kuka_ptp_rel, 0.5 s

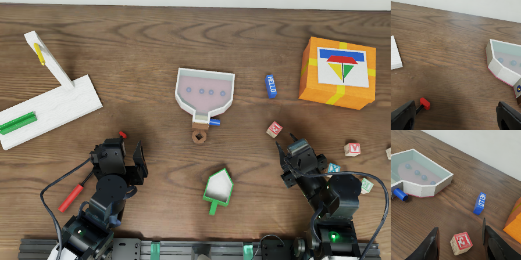R joints -3 24 5 2 -24 -25, 253 -194 160, 89 35 -28, 43 -85 31, 35. L joints -32 26 5 -2 -25 -20, 246 186 134, 93 -6 -36, 0 -99 15, 66. Camera 27 30 892, 33 -1 -95, 1 -100 2

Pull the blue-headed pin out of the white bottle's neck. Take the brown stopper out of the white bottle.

R: PTP_REL {A1 0.74, A2 46.57, A3 22.58, A4 -10.24, A5 -19.68, A6 -28.72}
R: GRIP(31.9)
L: PTP_REL {A1 -15.43, A2 42.91, A3 25.74, A4 -12.55, A5 5.43, A6 -13.43}
L: GRIP(66.1)
